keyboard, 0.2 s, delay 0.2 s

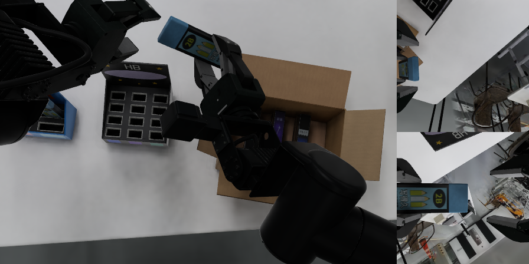R 25 576 269, -28 27 92, 52 -76 39, 46. L -82 507 274, 50 71 50, 56 -71 44, 59. Camera 803, 0 97 24, 100 0 0

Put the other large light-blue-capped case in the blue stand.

R> a2 w1 i1 x14 L> d2 r1 w1 l1
